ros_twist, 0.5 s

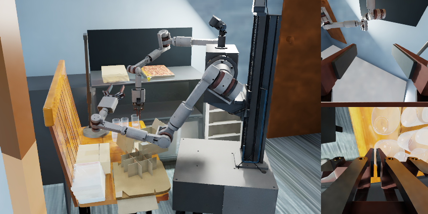R 514 -188 100, 2 1 -100, 97 25 2, 4. L 568 98 392, -12 -90 42, 99 -14 -1, 64. Camera 80 1769 897, 13 -93 -34, -99 -14 0

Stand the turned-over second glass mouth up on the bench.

right_twist: {linear: {x: 0.000, y: 0.000, z: -0.054}, angular: {x: 0.00, y: 0.00, z: 0.00}}
right_gripper: {position: 0.000}
left_twist: {linear: {x: 0.000, y: 0.000, z: 0.000}, angular: {x: 0.00, y: 0.00, z: 0.00}}
left_gripper: {position: 0.064}
